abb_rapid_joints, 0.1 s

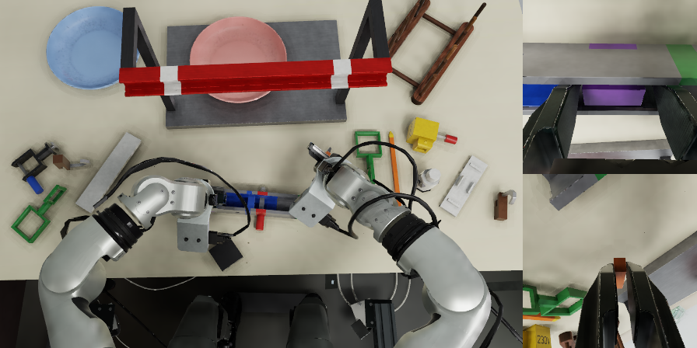R joints -80 -55 83 12 -22 -5 45, 380 -123 54, 42 12 -90, 48 81 33, 8. L joints -76 44 -68 16 39 -46 -64, 325 87 28, 24 -2 -97, 6 100 0, 52. Camera 136 -21 830, 28 1 -96, 2 -100 0
T_ROB_R: MoveAbsJ [-80.4,-55.1,82.9,11.7,-22.1,-4.8,45.2], vmax, fine, tool0;
T_ROB_R: g_MoveTo 7.8;
T_ROB_L: MoveAbsJ [-75.9,43.6,-68.1,16.4,39.4,-46.2,-64.5], vmax, fine, tool0;
T_ROB_L: g_MoveTo 52.2;

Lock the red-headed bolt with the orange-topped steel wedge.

T_ROB_R: MoveAbsJ [-78.5,-51.7,75.1,17.2,-4.8,0.1,48.8], vmax, fine, tool0;
T_ROB_R: g_MoveTo 0.0;
T_ROB_L: g_MoveTo 53.0;
